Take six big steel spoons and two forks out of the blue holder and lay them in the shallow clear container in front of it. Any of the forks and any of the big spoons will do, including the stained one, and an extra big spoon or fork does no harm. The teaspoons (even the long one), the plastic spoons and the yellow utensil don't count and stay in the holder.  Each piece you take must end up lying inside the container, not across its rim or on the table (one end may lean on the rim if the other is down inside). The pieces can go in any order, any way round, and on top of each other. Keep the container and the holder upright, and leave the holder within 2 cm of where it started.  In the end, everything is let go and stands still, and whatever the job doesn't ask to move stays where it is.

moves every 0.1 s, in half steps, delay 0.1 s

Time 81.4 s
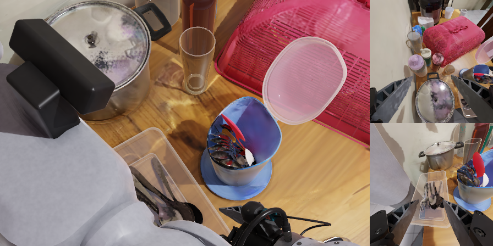C563 R510700308440560554577524559049e554587253 L472641416550582527550498413083e378578353

hold
hold
hold
hold
hold
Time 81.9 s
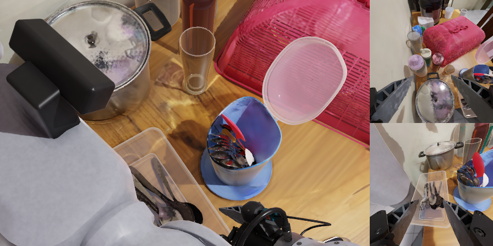C563 R510700308440560554577524559049e554587253 L472641416550582527550498413083e378578353

done
